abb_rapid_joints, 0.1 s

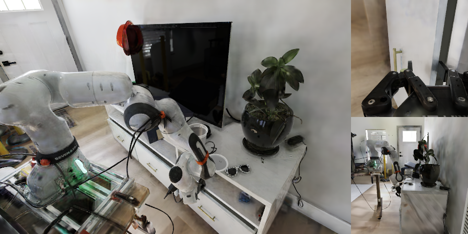R joints -51 93 4 -72 134 167 -75, 367 -397 263, 44 -15 -88, 84 -28 47, 50. Camera -203 -629 1168, 73 45 -52, 48 -88 -9
MoveAbsJ [-50.6,92.7,4.3,-71.6,133.5,166.7,-74.6], vmax, fine, tool0;
g_MoveTo 50.4;

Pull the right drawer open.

MoveAbsJ [-51.1,92.4,3.8,-73.5,133.9,166.1,-75.4], vmax, fine, tool0;
g_MoveTo 49.8;
